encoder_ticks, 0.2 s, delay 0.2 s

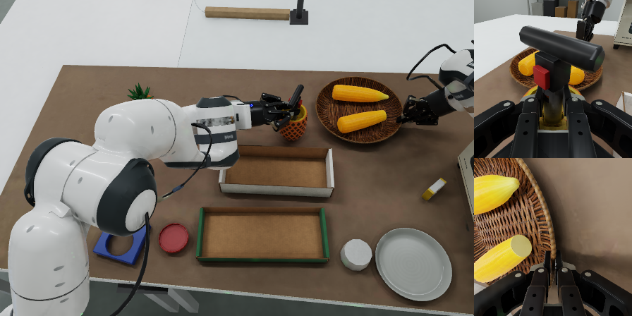R joints -10 37 -1 -90 39 124 -16, 720 -379 35, 14 54 -83, -22 -80 -55, 8. L joints -21 34 -6 -101 -113 134 138, 681 -38 117, 38 -89 -26, -92 -39 0, 25. Camera -4 16 949, 52 10 -85, 10 -99 -6
1940,2464,2036,1019,2494,3458,1865,8,1813,2440,1980,901,761,3569,3616,25

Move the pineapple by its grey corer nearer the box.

1940,2464,2036,1019,2494,3458,1865,21,1809,2440,1984,902,761,3569,3616,0
